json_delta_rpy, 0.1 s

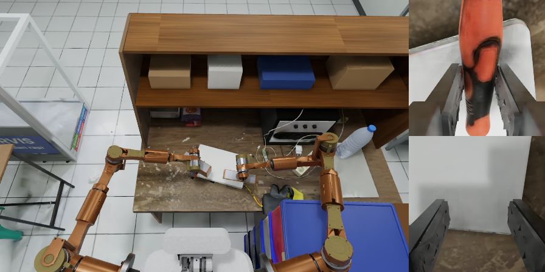R 427 -208 94, 29 -5 -95, -19 -98 0, 33. L 481 4 61, 7 -4 -100, 55 84 0, 17. Camera -6 -6 1338, 48 -2 -88, -1 -100 2

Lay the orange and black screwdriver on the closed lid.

{"right": {"grip": 0.38}, "left": {"position": {"x": 4.2, "y": -2.4, "z": 0.5}, "rotation": {"roll": -0.3, "pitch": 0.1, "yaw": 1.7}, "grip": 0.15}}
